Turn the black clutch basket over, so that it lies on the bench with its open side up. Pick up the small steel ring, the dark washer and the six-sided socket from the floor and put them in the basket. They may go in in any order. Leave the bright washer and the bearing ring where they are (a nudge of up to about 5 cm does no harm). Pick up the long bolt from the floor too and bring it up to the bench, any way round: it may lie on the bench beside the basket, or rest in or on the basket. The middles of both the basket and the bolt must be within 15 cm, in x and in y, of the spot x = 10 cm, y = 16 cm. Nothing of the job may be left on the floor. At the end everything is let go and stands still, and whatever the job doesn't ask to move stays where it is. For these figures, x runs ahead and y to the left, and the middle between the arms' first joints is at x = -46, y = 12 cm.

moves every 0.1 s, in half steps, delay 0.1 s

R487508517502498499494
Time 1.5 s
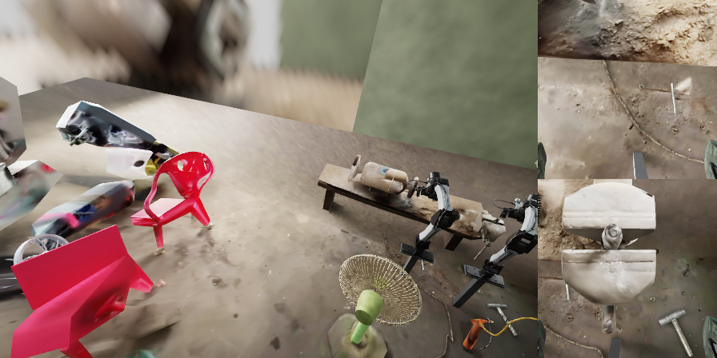C538 R894806529522588541589499454098 L781808582518590540591501458098

R473514537504496501494
R449530570511496500486
R432538589515496499488
R425550598515498501484
R427556597516502503489
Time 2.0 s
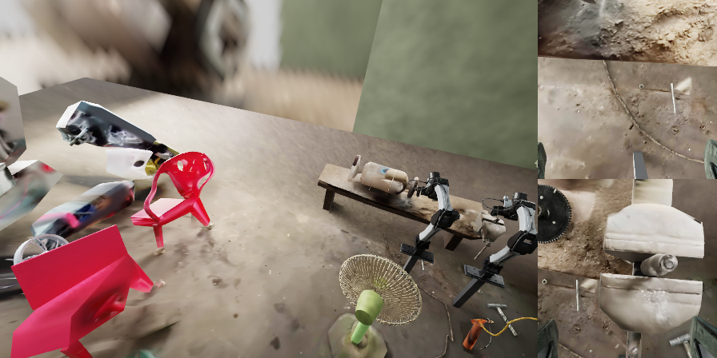C538 R884812543519585549593501463079 L781808582518590540591501458098

R433568597514504503487
R438580599513504506491
R448598598511502507491
R453608594511502507494
R461612585508500505495
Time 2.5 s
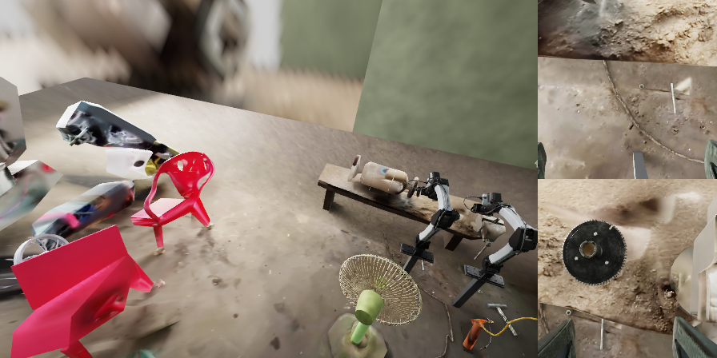C538 R870826567515576563595507469060 L781808582518590540591501458098

R465614579507498506500
R474604563507498506500
R480594550505498507500
R485572535502498506500
R486558526502498506500
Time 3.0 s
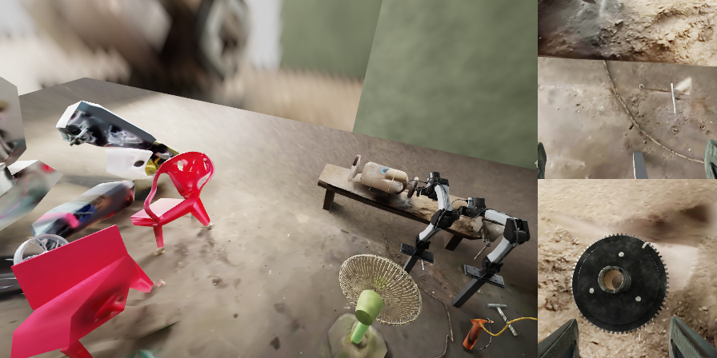C538 R864846584512571570595512472057 L781808582518590540591501458098

R488536513
R489522504
R490510502
R490508502
R492508501
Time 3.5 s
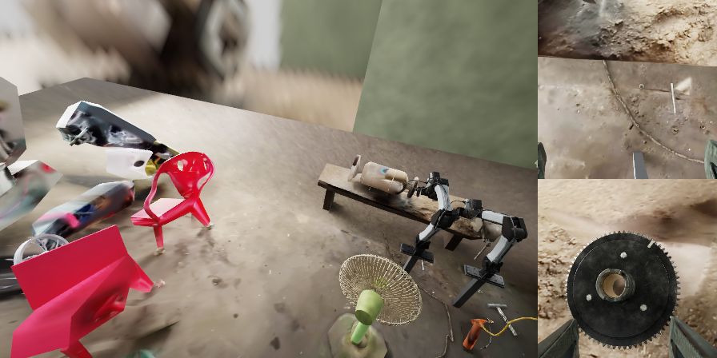C538 R864850586511570570595513472057 L781808582518590540591501458098

R492508501
R492508501
R492508501
R492508501
R494508500
R496508499
R498506501
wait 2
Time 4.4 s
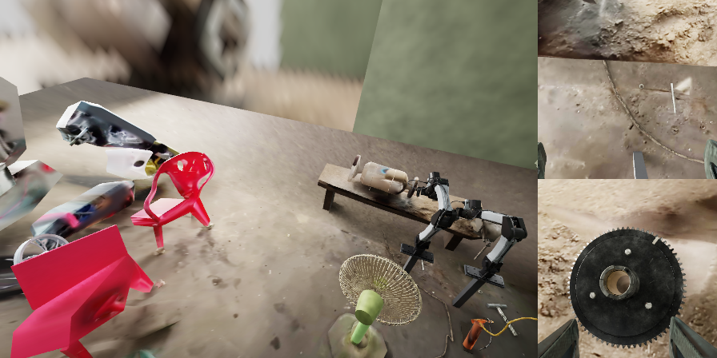C538 R863851586510570570595514473057 L781808582518590540591501458098

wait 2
R496504508497502491500
R495510515493502481500
R496520529490504472500
R508518544491506465500
R521516552496506472500
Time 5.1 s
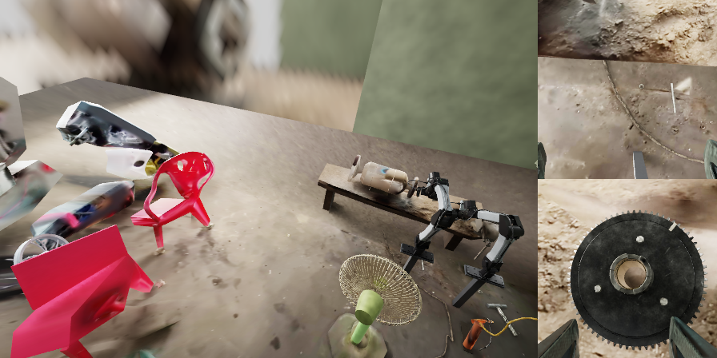C538 R859857588513574566596507473057 L781808582518590540591501458098

R532518552501506478500
R532510548503504486500
R528502541505502490500
R520502525502502493500
R517504513
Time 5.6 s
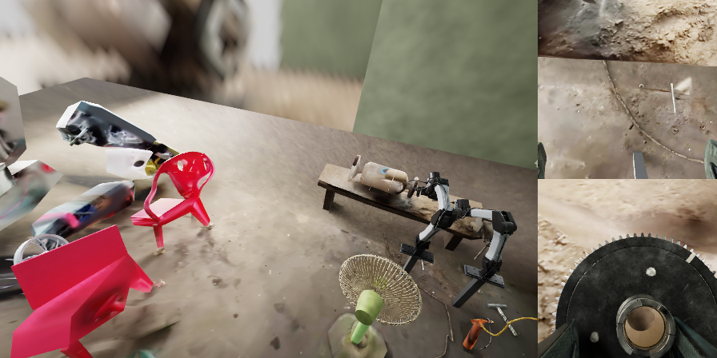C538 R861862596520572566596498473057 L781808582518590540591501458098

R515506507499502496460
R515506505499502496460
R508506505497498499465
R504508505497498499473
R504508505497498499473
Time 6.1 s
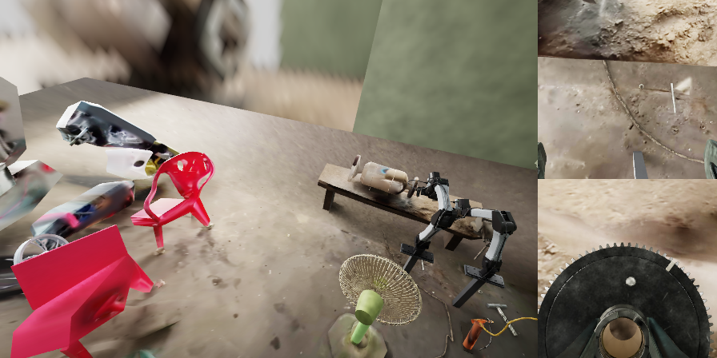C538 R863862597523571566595496470028 L781808582518590540591501458098

R504508505497498499473
R504508505
R504508505
R504508505
R502508506
R502480516506498498490
R503450526514498497490
R503402526520500497490
R501354527526500497490
R495316515528502511490
R489276506531506527490
R483268511538514546490
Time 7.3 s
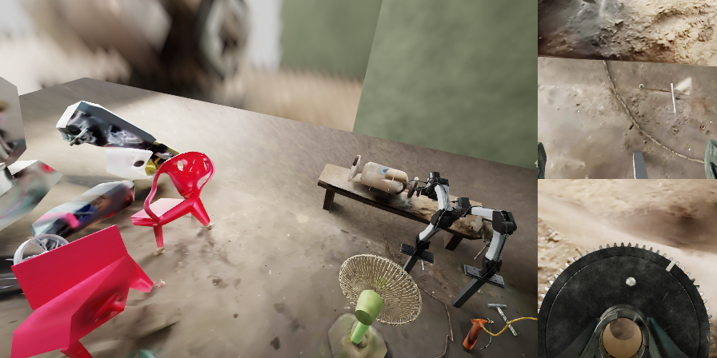C538 R861861594520578559596497472028 L781808582518590540591501458098

R486266524548522561490
R489280528550526571490
R486304514541526577490
R479322506535524579490
R472324504534520581490
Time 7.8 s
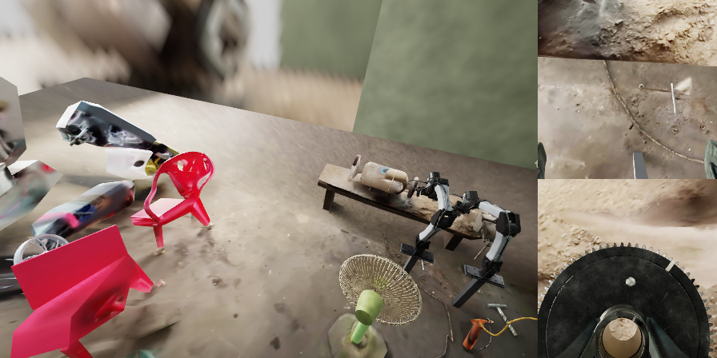C538 R858847592498582557585531458028 L781808582518590540591501458098

R468320505537520582490
R467312503537518582490
R466312500537518582490
R464316496535516583490
R463322492533514584490
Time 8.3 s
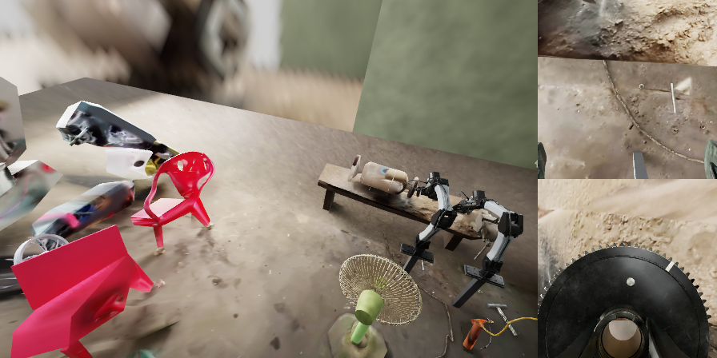C538 R855841590471575559552564444028 L781808582518590540591501458098

R462336482529512585490
R460354472523510585490
R458364466518508585490
R460366466517504577490
R464364466518502568490
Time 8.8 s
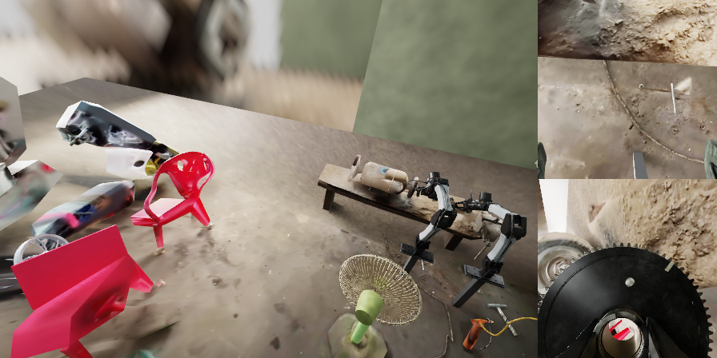C538 R852834591451554568507581441028 L781808582518590540591501458098

R469364469521500552490 L508498504497500491500
R474366471521500541490 L517498506494500479500
R480372473523496528490 L537496514489500457492
R485378476525494516490 L552490519485500442492
R487382477527492509490 L564484523483502430490
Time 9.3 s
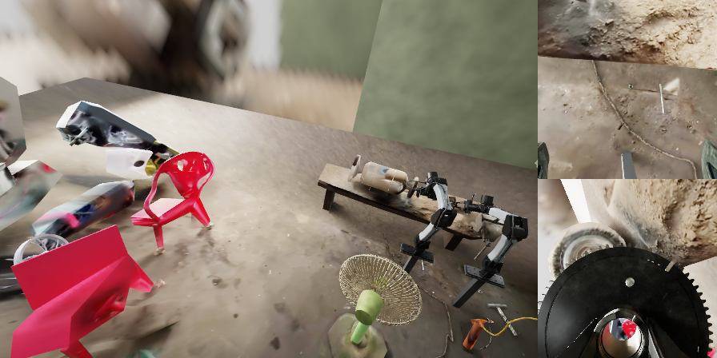C538 R849831589443542571481577439028 L782809583526590535591490459093

R488384479529492504490 L574476526484502421494
R489382481531492504490 L577470525484502416491
R489382481532490501490 L578470521482502415494
R489382481532490501490 L576474517477504415491
R489382481532490501490 L575472517475504413494
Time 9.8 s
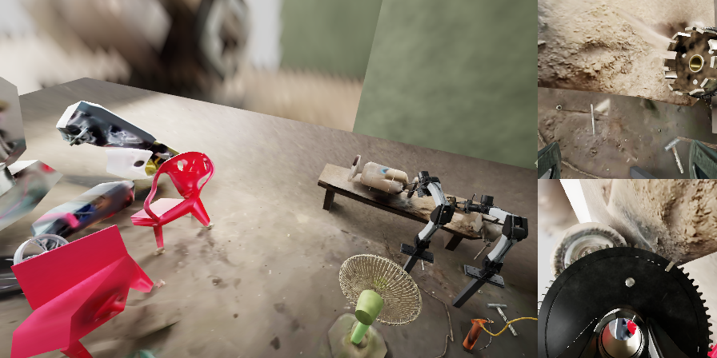C538 R849831589443542570479575438028 L793808589562573527577447464078

R489382481532490501490 L572470516475502413491
R489382481532490501490 L569468513472502412494
R489382481532490501490 L566468506467504414491
R489382481532490501490 L564462494462506414494
R491382480532490501490 L562458484459508417492
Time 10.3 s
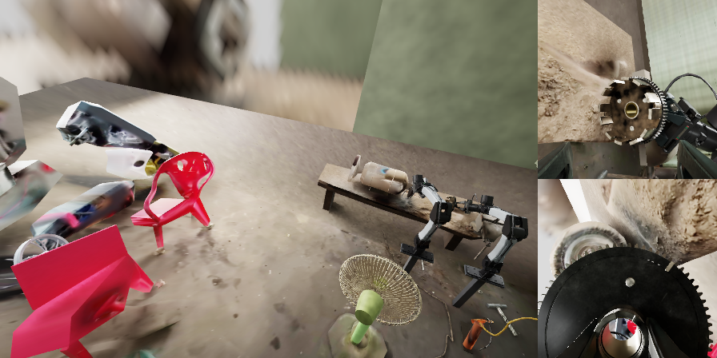C538 R849831589443542570479575438028 L805808599590535526542415467064

R489390483532492499490 L565464468445514420494
R488406485525492499490 L575482454434516437495
R490428489519494499490 L587496453430516449500
R492436490516496498490 L582510462433512467500
R493438492516496498490 L561518486443502485500
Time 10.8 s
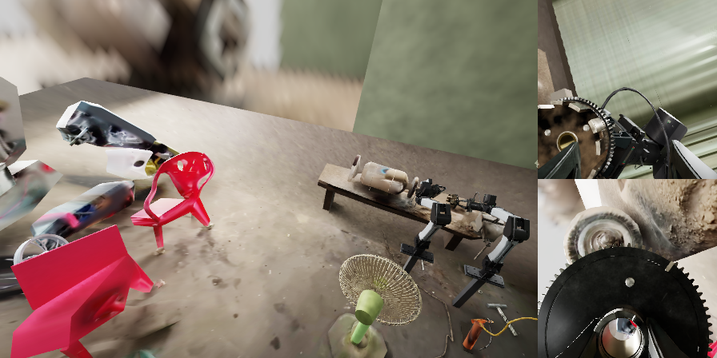C538 R849824588441536572479579443028 L820801595599495516500404471056

R493438492516496498490 L530506502468496493500
R493438492516496498490 L513496506488494496500
R493438492516496498490 L503498508493494498500
R493438492516496498490 L502498506
R493440492516496498490 L503496503
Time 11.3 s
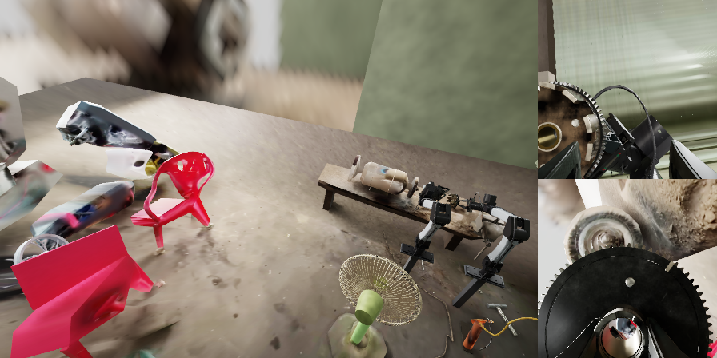C538 R849823587441536572480580443028 L825803594598495517496401489056

R496450495513498500490 L504496501
R498468501508498499490 L504496501
R501482504 L504496499
R504486505 L504496499
R504486505 L504496499
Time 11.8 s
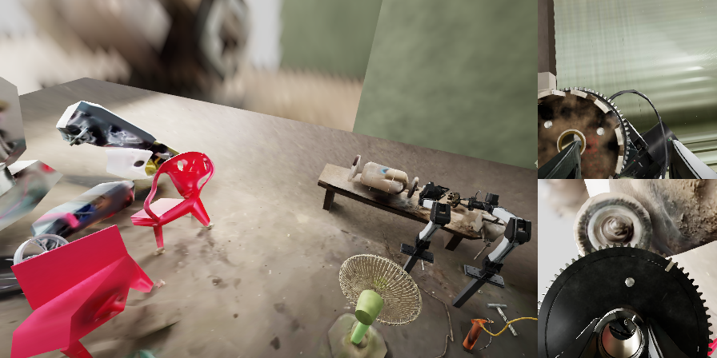C538 R847818586439532572480582447028 L825803594598495518496401490056

R504486505 L504496499
R504486505 L504496499
R505486507 L502496499
R504488505 L502496499
R503494503 L500496500
L500496500
L500496500
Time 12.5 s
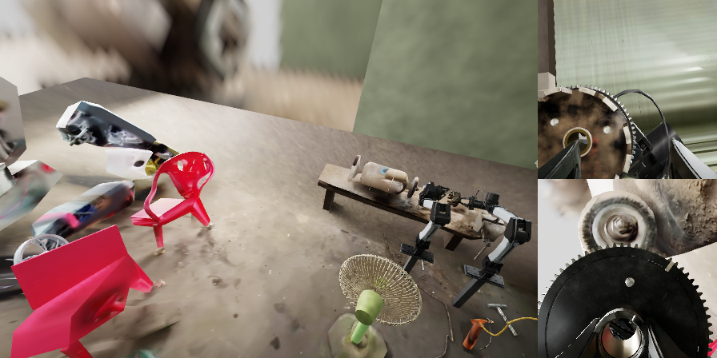C538 R848816586439532573481583448028 L826803594598495518496401490056

L500496500
L500496500
R501508502 L521496488
R500516500 L543498478504496499500
R500516500 L561498469
R499518498 L564496472506494500500
R499520496 L551492483506492500500
R499520496 L537490491508490499500
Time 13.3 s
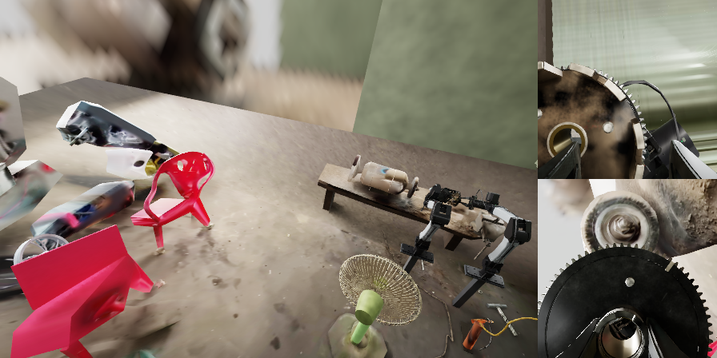C538 R848816587439531573481584449028 L837804588599495516496400493056

R499520496 L517488500510490498485
R499520496 L506488504508492499485
R497520497 L501488502508496499493
R497520497 L499488498508498499500
R497520497 L499488498508500499500
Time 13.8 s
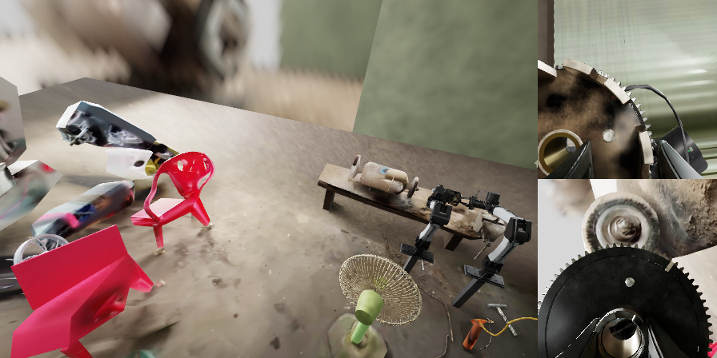C538 R848815587440531574481584450028 L841804588598495520497400492041

R497520497 L499488496508500499500
R497520497 L499488496508500499460
R497518497 L499488496508500499460
R497512499 L501490496506502500484
L500494494504502501494
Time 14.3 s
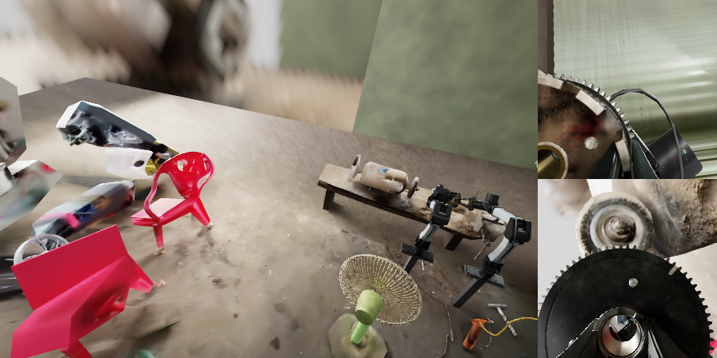C538 R848818586439531573482584449028 L840804588598495521497400491008

L501494496506502500494
L501492496506502500494
R500502500495502504490 L501494496506502500494
L501492496506502500494
L500492494506502500494
L500492494506502500494
L501492496508502499494
L500494494506502500494
L500494494506502500494
L500494494506502500494
L500492494509502501494
L500492494509502501494
L500492494509502501494
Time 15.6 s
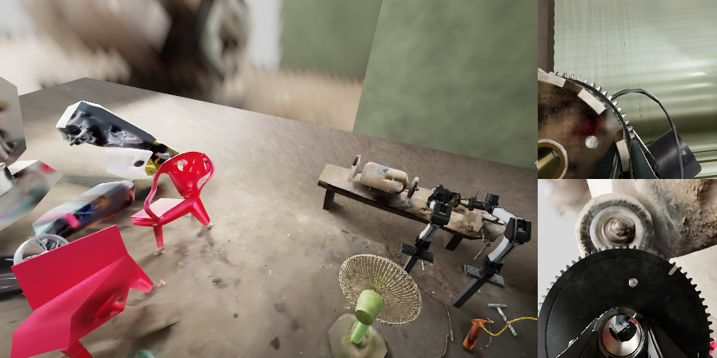C538 R848818586440532573482584449028 L840804588598495521497400493007

L500490494511502500494
L500490494511502500494
L500490494511502500494
L501490496511502500494
R503524501492502503534 L499466492518502496494
R504552501484504504534 L496444489524502491494
R506578498478504499525 L493422486530500489494
R509614497474502493500 L491394482536500482494
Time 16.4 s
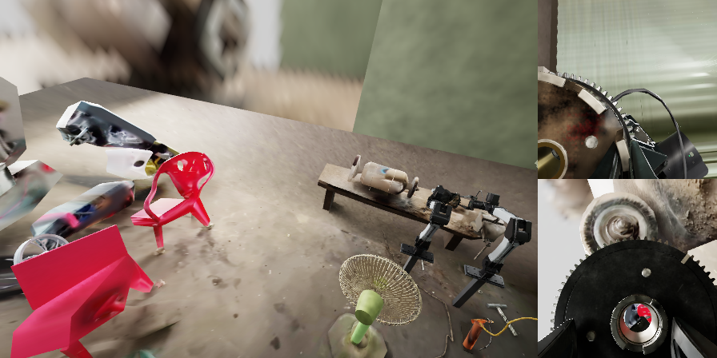C538 R848817586440531574475581446059 L840805588598497521498400494007

R528602477479500490500 L475396490538502488494
R548590461483498489500 L458400501540504494494
R557574424487486475500 L477416508553508510494
R555552395495472457500 L505424513570514521494
R528528396511452436493 L535426513587520528494
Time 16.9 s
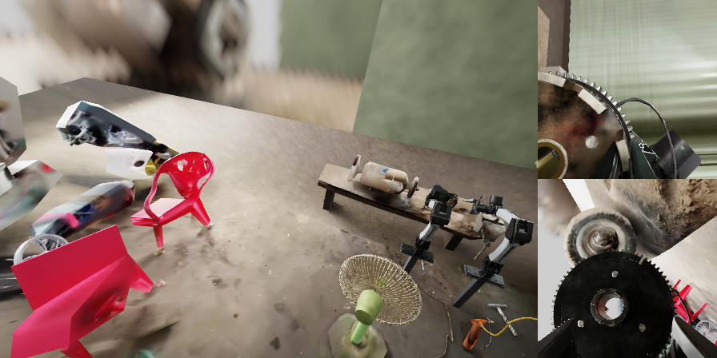C538 R854823577439541568470567432060 L838808591598505520507400494007

R507512414528436419493 L549438518596526531494
R495524423530426412492 L558452524597526533494
R499540422525426410500 L562454529600528534494
R504546430522430415495 L559452538601528531494
R507548438518434421500 L556448548601528531494
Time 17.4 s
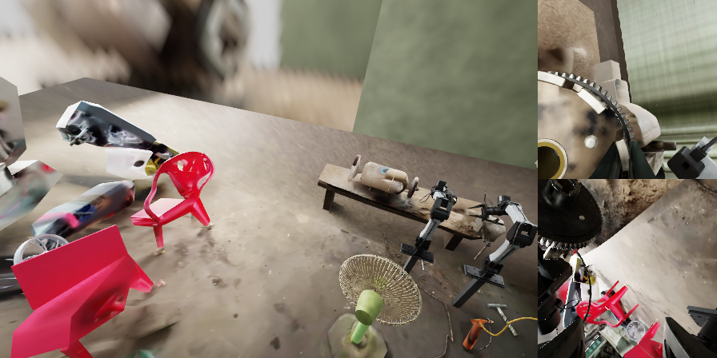C538 R853819557438560551511571430049 L847818595593535510536413466007

R507550450513444436500 L552450555596530531494
R509552461508452446500 L550454561591532533494
R509552473503462461500 L546460566585532535494
R508550482498468471500 L541464572581534536494
R508548486496474478500 L537468578576534540494
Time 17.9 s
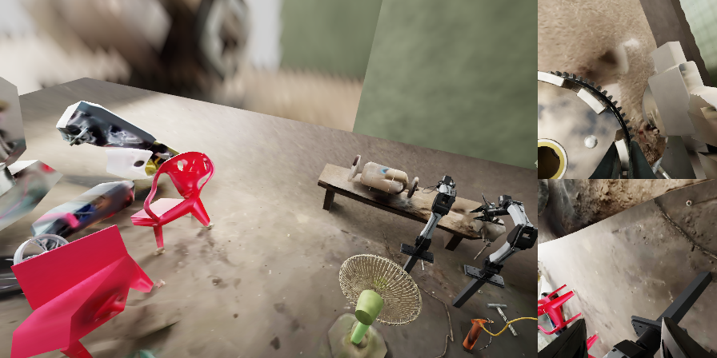C538 R853819550447572545543569441047 L855829603577564509553446434007

R507546489496476482500 L533470584573534542494
R505546490495478485500 L532476586570532540494
R505546490495478485500 L530482587568532539494
R505546490495478485500 L526492578558526524494
R504546488495478487500 L525500569549520512494
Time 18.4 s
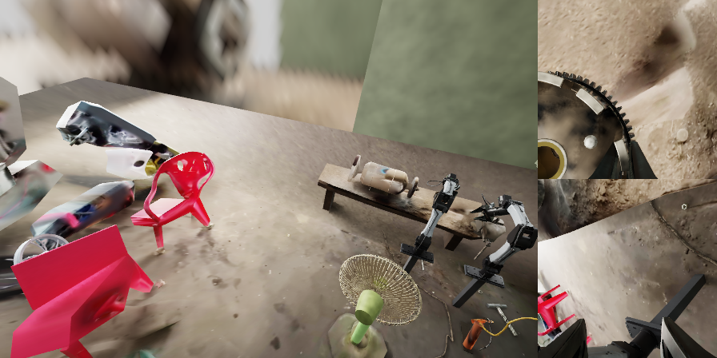C538 R853819550448573545545568442047 L859842615551585514550484415007

R504544488495478487500 L520490554536514500494
R502544489493478488500 L520476544530510493494
R505544490493478488500 L518472532524508491494
R505544490495478487500 L512478521518506491494
R505546490495478487500 L505490513511504496494
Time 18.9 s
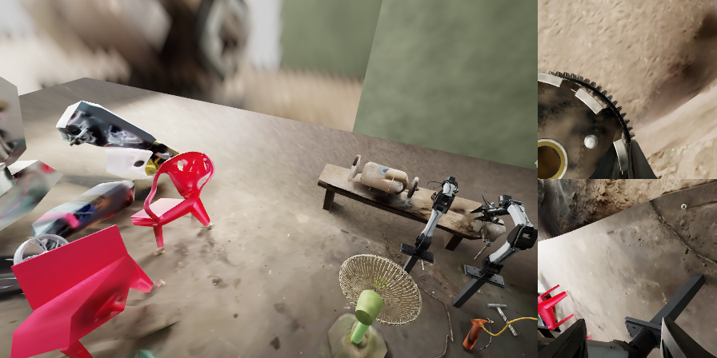C538 R853819550448573545545568442047 L861853622546587520546495411007

R503548490493478488500 L503488508508504497494
R505548490493480488500 L506484511508504497494
R505546490493480488500 L505490509506502498494
R503548490493480488500 L503502508504502499494
R503548490493480488500 L501516504501502502494
R505548490493480488500 L501516504501502502524
R505548490493480488500 L501514504500502500524
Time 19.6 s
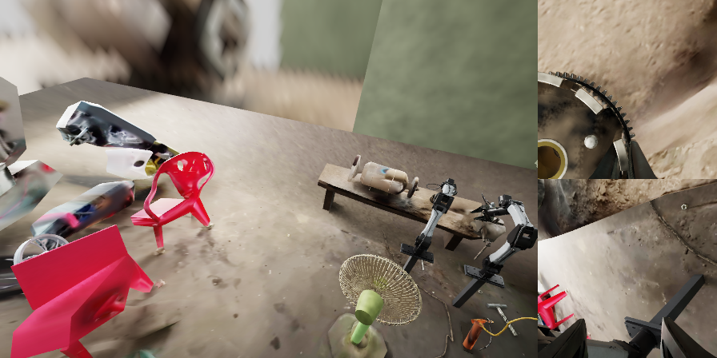C538 R853819550448573545546568442047 L860857621544588517546494412010

R505548490493480488500 L501514504500502500517
R505548490493480488500 L501514504
R505548490493480488500 L501514504
R503546490494480489500 L501514504
R502540493495482491500 L501514504
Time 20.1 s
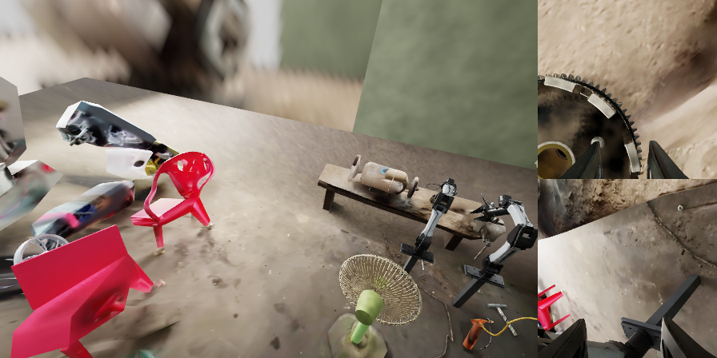C538 R854821550449575543548566442047 L860857621544588518546495412030

R500528494499484492500 L501514504
R498520494502484493500 L498496501
R498518494501486496500 L496476499
R498518494501486496500 L481444490
R498518494501486496500 L474414486
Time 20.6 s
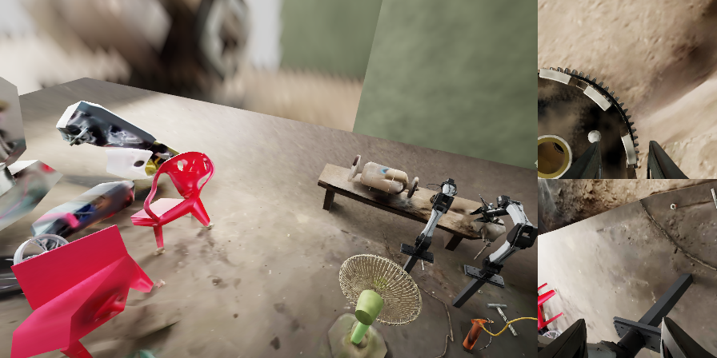C538 R854823549450576541550564442047 L859857620543589516546494411030

R499518496501486496500 L467402480505502496500
R499518496501488496500 L467378480510502492500
R499516496501488496500 L469378484513500489500
R499516496501488497500 L471398489511500490500
R499516496503488497500 L475436494506500493500
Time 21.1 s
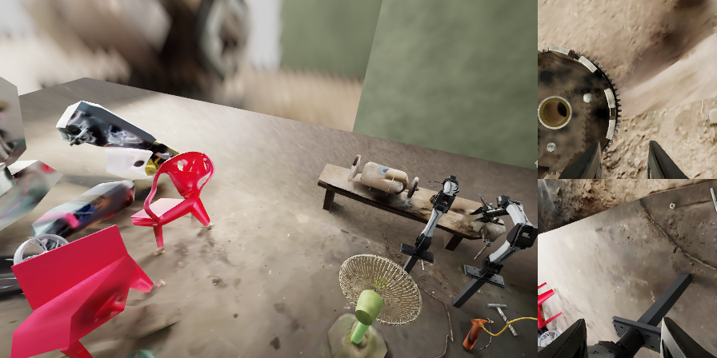C538 R854823549450576540550564442047 L855845615542589515545494411030

R499516496501488497500 L480466497
R497516497501488497500 L485478499
R497516497503488497500 L487478498
R497516497503488497500 L487478498
R499516496503488497500 L487478498
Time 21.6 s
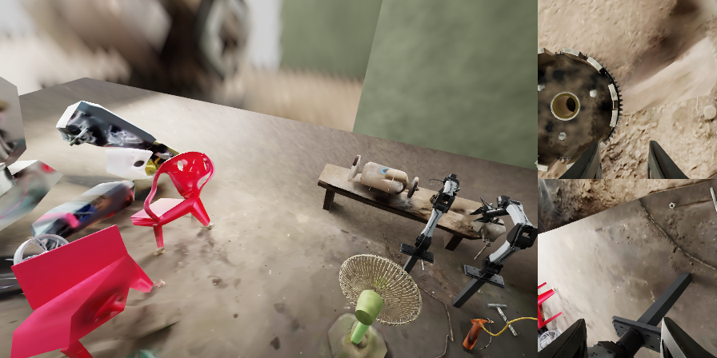C538 R854823549450577540550564442047 L854842615543589517545495411030

R499514498503488497500 L487478498
R497512499503488497500 L487478498
R497512499503488497500 L487478498
R499512498503488497500 L487476498
R499512498503488497500 L487478498
R497512499503488497500 L489476500
R497512499503488497500 L492476496
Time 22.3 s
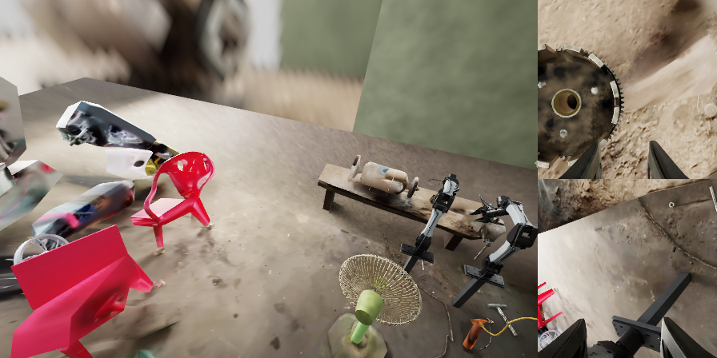C538 R854823549450577540550564441047 L853842615542589516545495411030

R499512498503488497500 L492476496
R499512498503488497500 L492476496
R497512499503488497500 L492476496
R515516477502486489500 L483482476499494498500
R532518459504486482500 L475490456497488499500
R563524422505484468500 L462502420494478502500
R591524392509482456500 L451512394494468507500
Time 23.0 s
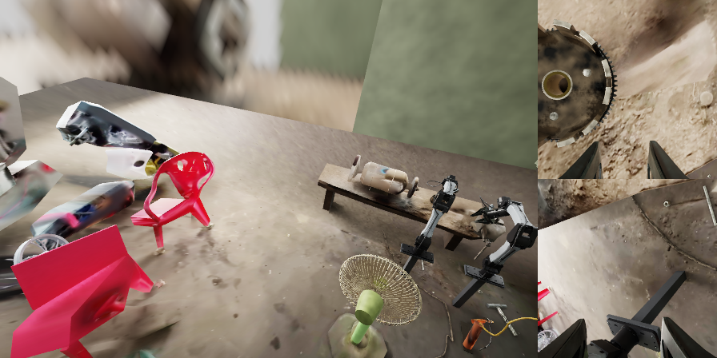C538 R856825546451579538552561441047 L849844610541590515547494412030

R606526376512478446500 L445526373491462510507
R609534373511472443500 L446538371491458512507
R610554377509468443500 L440558382491454512505
R610568383505464445500 L439574390493452511500
R605590396504462447500 L437590404497452510500
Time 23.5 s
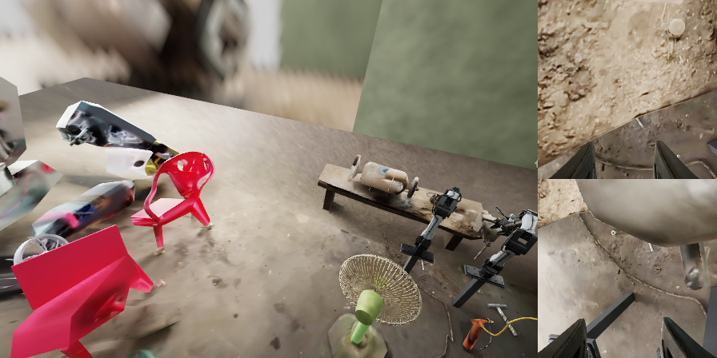C538 R878830521475587542565547440047 L837853583531594516563492422038

R601602410505460449500 L439598409499454509500
R588620427505460456500 L440610424501454508500
R581632441504462464500 L441618432503456508500
R566646459503464473500 L443628444505458507500
R555656471502468482500 L446632452505460507500
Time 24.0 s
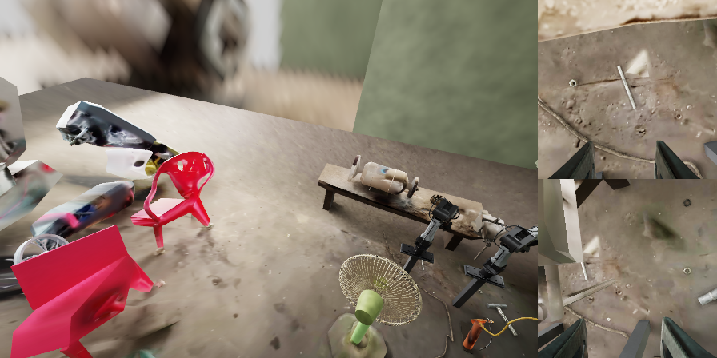C538 R902852507499590545581527448047 L826876563523595521578495438038

R546656485503470486500 L451640460507464506500
R541658496504474488500 L451654460503466509500
R534656507503476490500 L455662463500468513500
R531656514504480494500 L461662469500470513500
R528656524502482495500 L475660477502474512500
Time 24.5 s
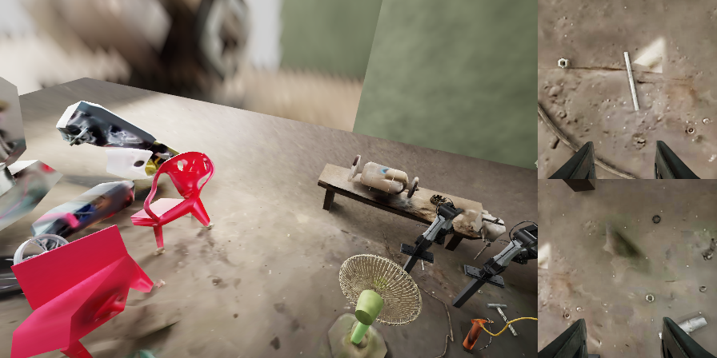C538 R919884506508588546588515455047 L821906555520594528587496452038

R523656534501482496500 L480662482502476512500
R518654544499484498500 L497658492502480510500
R528648554497486497500 L521654505504482505500
R539642560495490493500 L535648513504486501500
R540642564493492492500 L537648514504488501500
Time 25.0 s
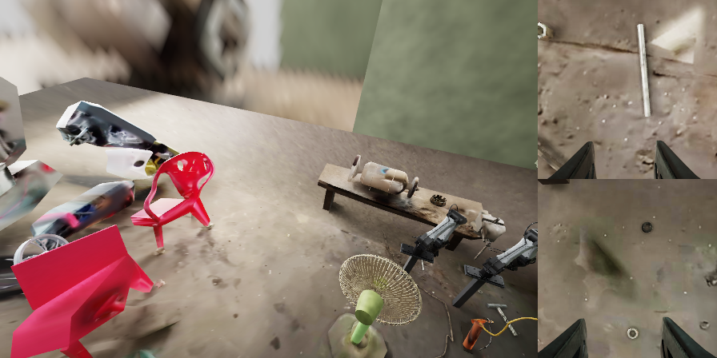C538 R928916515510587548591511460047 L820940552512595528592500460038

R536644563491494493500 L528622511505490502500
R535646562491494493500 L521596510507492502500
R535646560491496493500 L511554507506494500500
R537646559490496491500 L499530504505494502500
R527622545491496493500 L494514502505494502500
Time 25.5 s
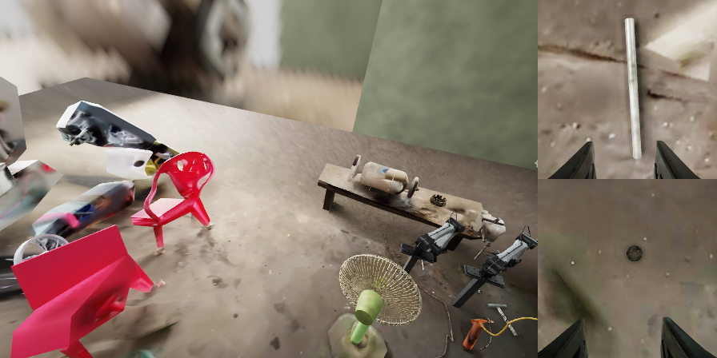C538 R938945531514588546592506461047 L826959554512595529593500463038

R521598533493494492500 L494512502505494502500
R511558513493494494500 L490512502505496502500
R499534498494494496500 L490512502503496503500
R490520491495492498500 L489514500503496503500
R486520490495492498500 L489514500503496503500
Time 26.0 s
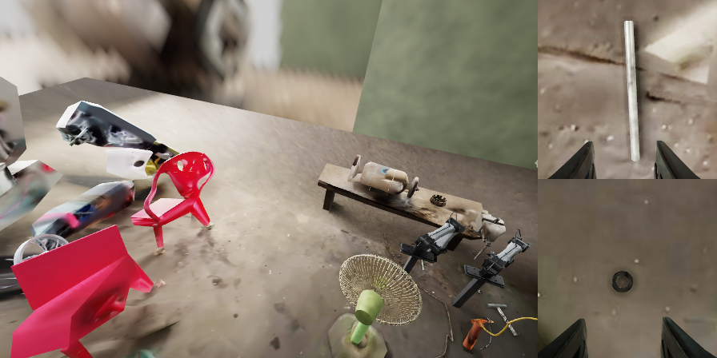C538 R943958538518588544591502459047 L827959554512595529593500463038

R486520490495490498500 L489514500503496503500
R486520490496490499500 L489514500503496503500
R486520490496490499500 L491512499503496503500
R486520492496490499500 L492514501503496503500
R484520491496490499500 L492510501
R484520491496490499500 L494508500
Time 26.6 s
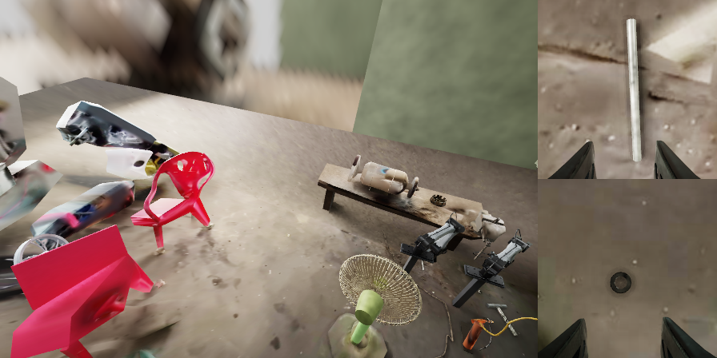C538 R944958538519588544591502458047 L826960554511595529593500464038

R481520490494490500500 L494508500
R481522490494490500500 L494508500
R481520490496490499500 L494508500
R481520490496490499500 L494508500
R481520490494490500500 L494508500
R481522490494490500500 L496506499
R481520490496490499500 L498504501
R481520490496490499500
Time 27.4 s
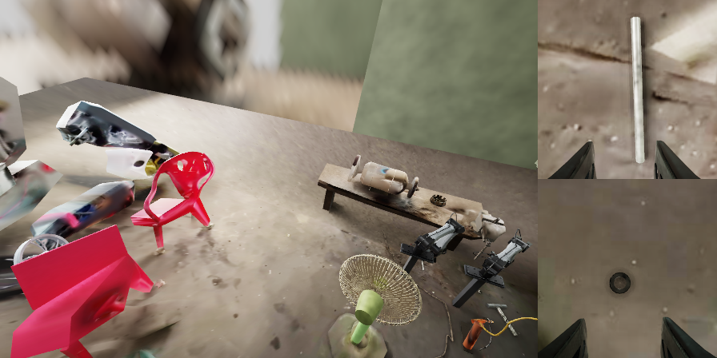C538 R944958538519588544591501458047 L825961554510595530594501465038

R481520490496490499500
R481520490496490499500
R481520490496490499500
R484518491496490499500
R489514493496492499500
R495506498497494499500
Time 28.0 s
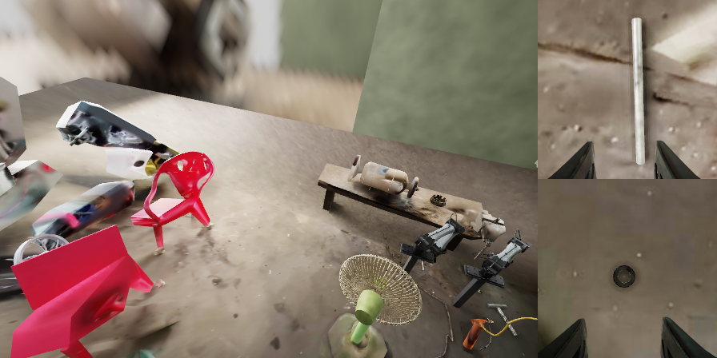C538 R942960537517589543592502460047 L825961554510595531594501465038

hold
hold
R505522513 L510518503
R511544526 L521538505500498500500
R513562536 L524560514
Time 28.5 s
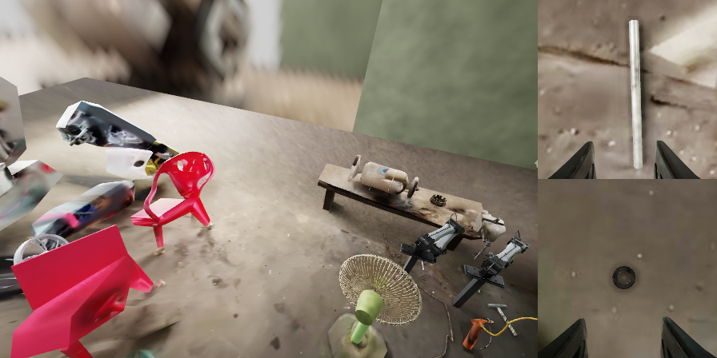C538 R943962538517589543592501461047 L827963554511594531594501465038

R512568538 L521572522501496502500
R511556526 L513564523
R509542514 L503552520
R508530504 L495536515
R506526500 L491528512
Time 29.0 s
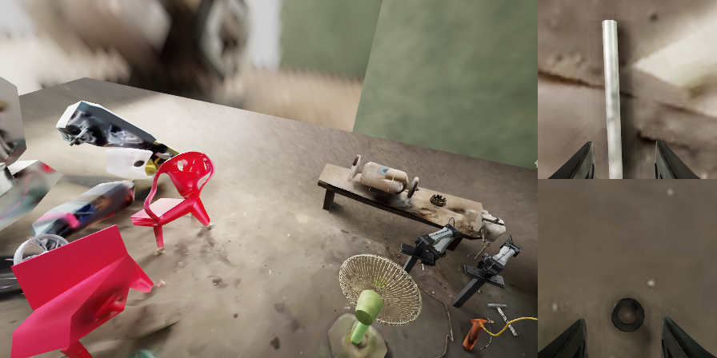C538 R944975544516589543593500463047 L832976557511594531594501466038

R504516501 L481522505498498505500
R504508499 L472520500496498508500
R504502501 L465520498496498508500
R505500502 L459524494496498508500
L459524494495498510500
